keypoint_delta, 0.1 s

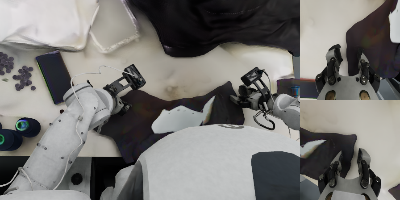R 563 835 191, -34 86 38, 83 8 55, 46. L 133 836 154, 49 83 26, 58 -9 -81, 48. Camera 858, 26 95 18, 96 -26 0

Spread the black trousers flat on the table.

R500504498496500498504501503 L500504499502499494497500502
